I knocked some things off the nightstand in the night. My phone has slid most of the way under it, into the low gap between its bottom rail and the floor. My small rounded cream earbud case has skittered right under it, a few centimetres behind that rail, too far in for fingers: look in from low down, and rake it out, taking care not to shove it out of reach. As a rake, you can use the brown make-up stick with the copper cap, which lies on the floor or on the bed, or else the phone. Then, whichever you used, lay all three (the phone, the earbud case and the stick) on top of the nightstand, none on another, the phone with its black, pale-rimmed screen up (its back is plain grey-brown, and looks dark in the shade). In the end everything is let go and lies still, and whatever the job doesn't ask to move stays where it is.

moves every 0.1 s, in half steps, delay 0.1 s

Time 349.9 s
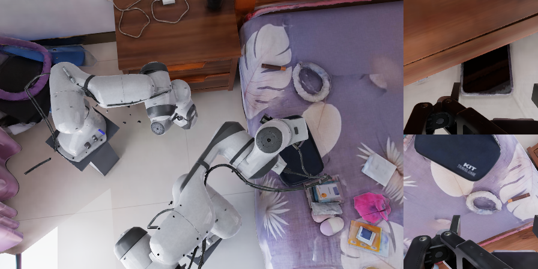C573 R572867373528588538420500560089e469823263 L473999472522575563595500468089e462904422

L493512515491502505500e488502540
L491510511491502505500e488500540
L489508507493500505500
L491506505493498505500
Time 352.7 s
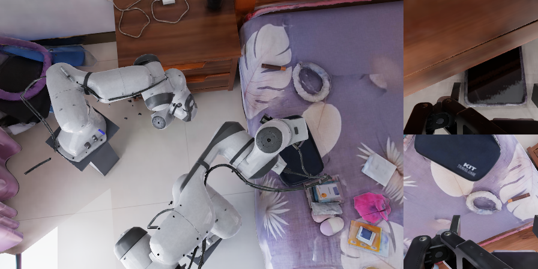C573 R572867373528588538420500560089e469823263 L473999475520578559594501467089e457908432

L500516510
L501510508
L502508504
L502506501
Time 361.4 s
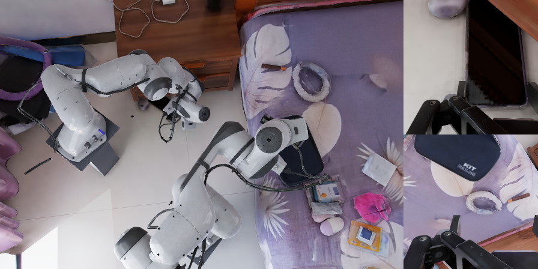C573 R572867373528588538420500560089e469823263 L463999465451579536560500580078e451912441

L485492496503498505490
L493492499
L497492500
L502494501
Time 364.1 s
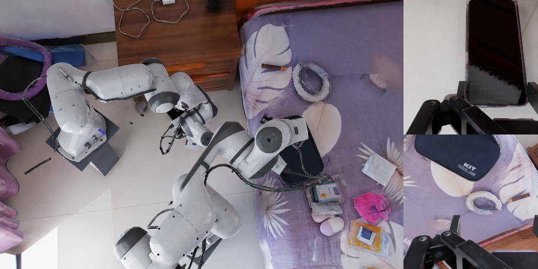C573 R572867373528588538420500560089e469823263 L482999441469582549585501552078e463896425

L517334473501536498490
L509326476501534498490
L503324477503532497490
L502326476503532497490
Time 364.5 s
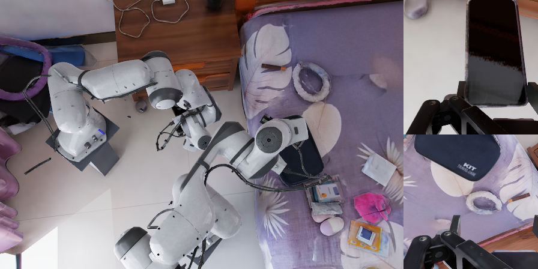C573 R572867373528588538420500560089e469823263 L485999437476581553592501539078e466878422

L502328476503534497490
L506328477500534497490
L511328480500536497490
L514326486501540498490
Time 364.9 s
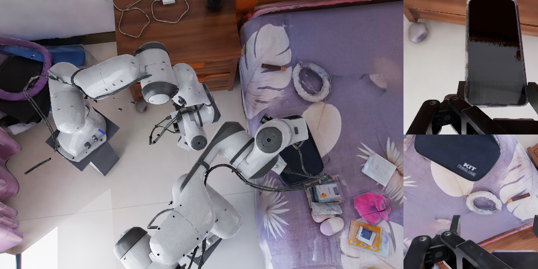C573 R572867373528588538420500560089e469823263 L486999434485581557597500525078e464855418

L519326495500544500490
L523326501500546500490
L528326507500548500490
L531328510498548499490
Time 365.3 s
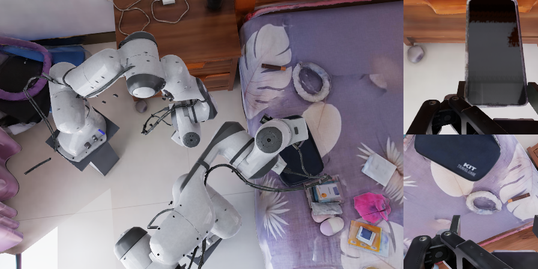C573 R572867373528588538420500560089e469823263 L488992434496580560600501505078e453831415

L533330514496550499490
L534330518496550499490
L535332526496550499490
L537332530497550500490
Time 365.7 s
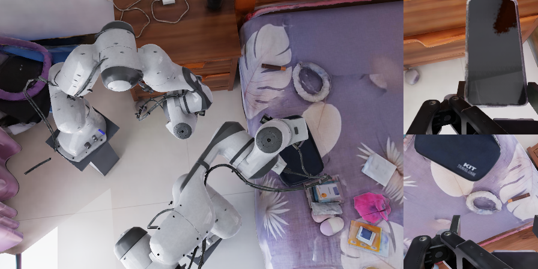C573 R572867373528588538420500560089e469823263 L492969436508580559599501485078e436813413

L537352559498548499490
L537372587498542499490
L529418604498532499490
L524456607498522499490
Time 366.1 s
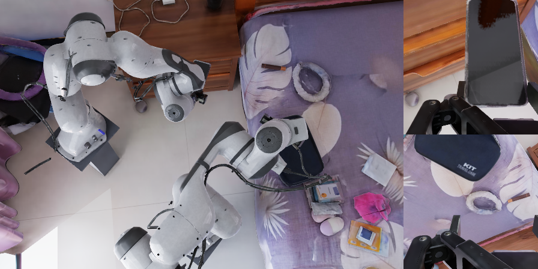C573 R572867373528588538420500560089e469823263 L495951445518580557595501469078e422804413

L523486601498516499490
L527500568497514500490
L537504569498512499490
L545508575498512499490
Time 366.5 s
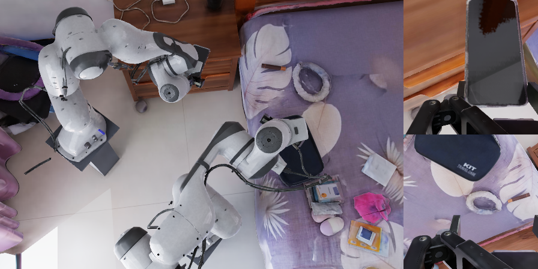C573 R572867373528588538420500560089e469823263 L492948460520580556594501466078e417802417

L547512590498512499490
L545514578498512499490
L544518585498512499490
L544518588498512499490
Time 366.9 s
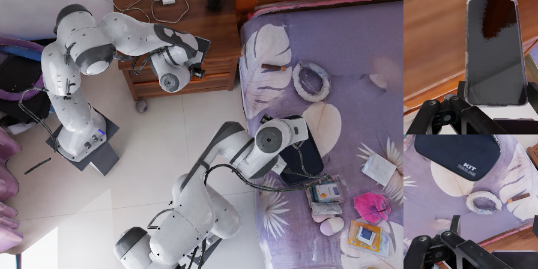C573 R572867373528588538420500560089e469823263 L493948469520580556594500466078e418803421

L546518599498510499490
L544516582498510499490
L543518587497510500490
L542518591499512502490
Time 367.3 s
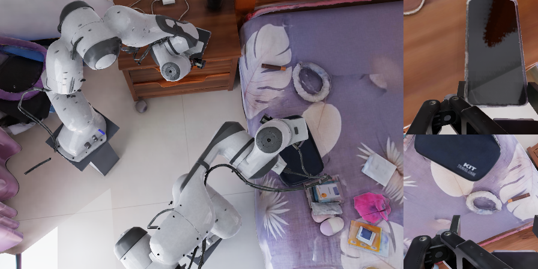C573 R572867373528588538420500560089e469823263 L494950481520580556594500466078e421806426

L542518594500512500490
L540526590500512500490
L539534576498512499490
L538532554498512499490
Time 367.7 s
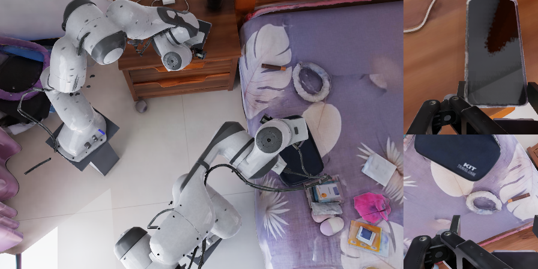C573 R572867373528588538420500560089e469823263 L495952493520580556594501466078e424809431

L536538538498512499490
L537538525498510499490
L536538519498508496490
L536528516498508496490
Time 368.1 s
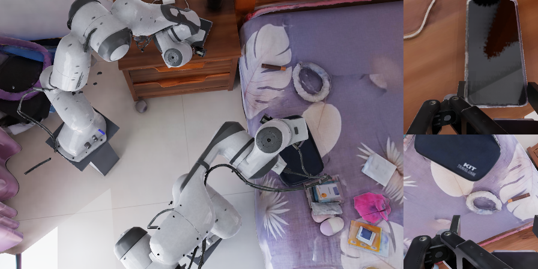C573 R572867373528588538420500560089e469823263 L495956496520581556593502464078e427812434

L536526516498508496490
L536522516498506496490
L534524515498506496490
L534524515499506494490
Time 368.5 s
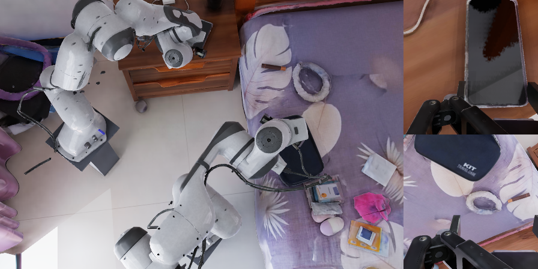C573 R572867373528588538420500560089e469823263 L495959496520581556593502464078e429814435

L533526514499506494490
L533522514499506494490
L533516514499506494490
L533510517501506496490
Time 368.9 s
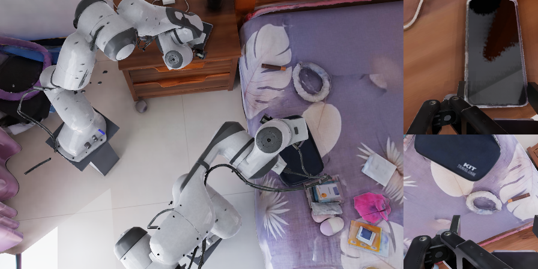C573 R572867373528588538420500560089e469823263 L495962496520581555593502463078e430816436

L532508518501506496490
L530506517500506497490
L530506517500506497490
L525506513
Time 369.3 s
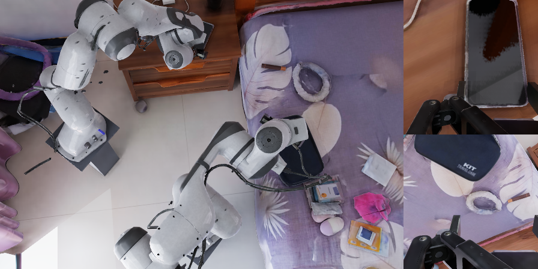C573 R572867373528588538420500560089e469823263 L497962496521581555593501463078e431816437

L519506508
L510506503
L504504498
L498502496
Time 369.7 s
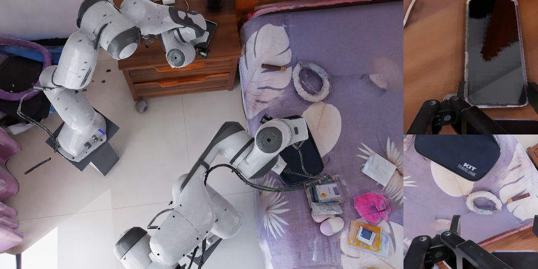C573 R572867373528588538420500560089e469823263 L500963499523580555592500461078e432818439

L497500495
L497500495
L497500495
L497500495
L495500496
L495500496
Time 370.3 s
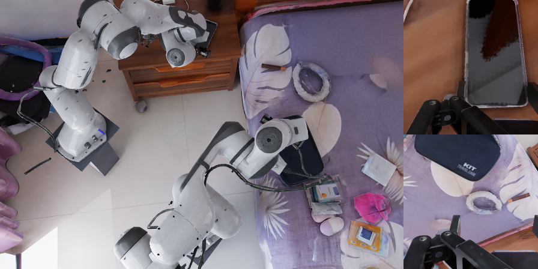C573 R572867373528588538420500560089e469823263 L500963498523581554592500461078e432818439

L495500496
L495500496
L495500496500500500514
L495500496500500500511
L495500496500500500511
L497498500500500500505
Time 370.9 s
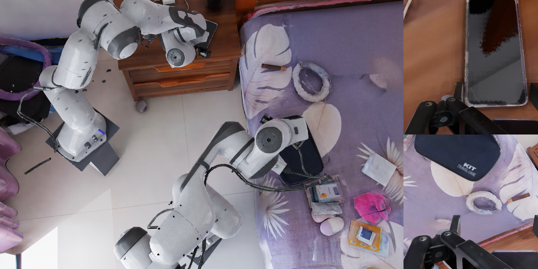C573 R572867373528588538420500560089e469823263 L500963498523581554592500461086e432818439

L500496503
L502496504
L502496504
L502496504
L502496504
L502496504
L500496503
L495472493
L491448482
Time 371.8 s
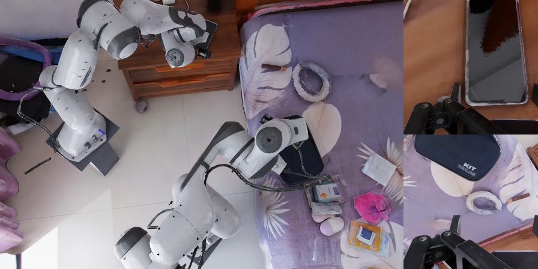C573 R572867373528588538420500560089e469823263 L500963498523581554592500461089e431817438

L473444457500494500500
L458446435500490503500
L452460430501490506500
L442472422502488507500
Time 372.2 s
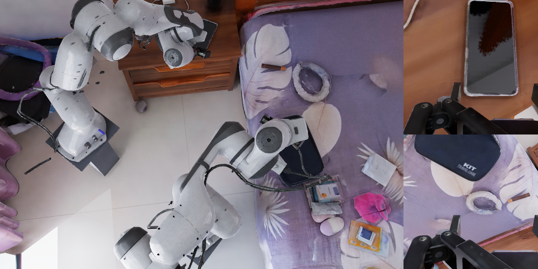C573 R572867373528588538420500560089e469823263 L498956493524581554593497464089e428813434

L436484420502486507500
L432490416502484507500
L444492436503486505500
L445492434503484505500
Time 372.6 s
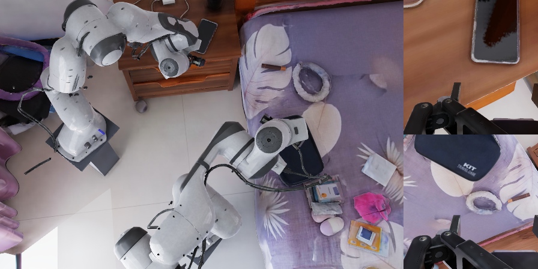C573 R572867373528588538420500560089e469823263 L491955482520582554595498468089e423808428

L442490432503482503500
L437492422502480504500
L447492436503482503500
L445500437503482503500
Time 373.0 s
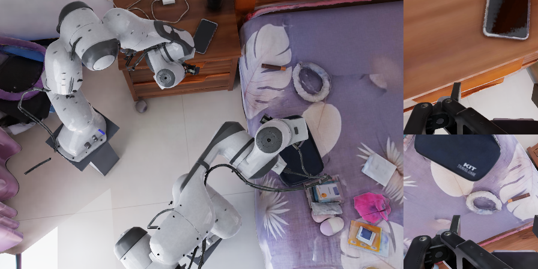C573 R572867373528588538420500560089e469823263 L484954472515582555597499475089e420805423

L440512438503482503500
L434522433502480504500
L445518447502484504500
L450534457503484503500
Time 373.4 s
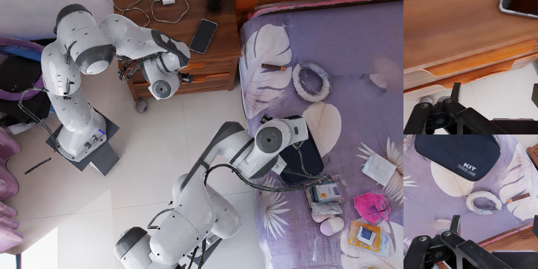C573 R572867373528588538420500560089e469823263 L476957461511583555599499483089e418803420

L453550466503484503500
L448568468503482503500
L461562476502488504500
L464576478503490505500
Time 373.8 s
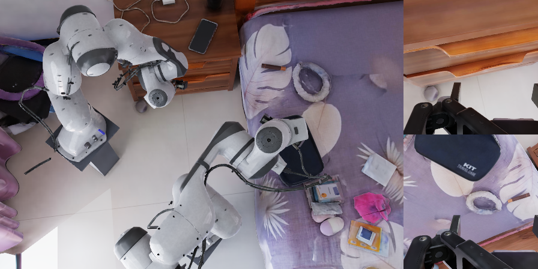C573 R572867373528588538420500560089e469823263 L470962457507583556599498490089e421804420

L467584483503490505500
L466596485503490503500
L478582489503492503500
L479588488503492503500
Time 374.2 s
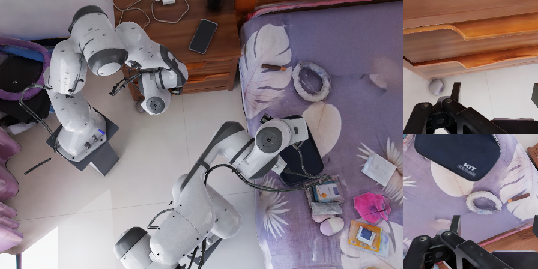C573 R572867373528588538420500560089e469823263 L464971454504582556600499495089e428809422

L479594488503492503500
L475602487503490503500
L479586488502492504500
L477592487502492504500
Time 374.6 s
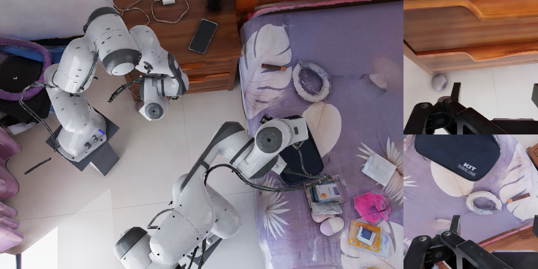C573 R572867373528588538420500560089e469823263 L460982453501582557600499500089e437816426

L476594488503492503500
L470602486503492503500
L475588487503494503500
L472592490502494504500
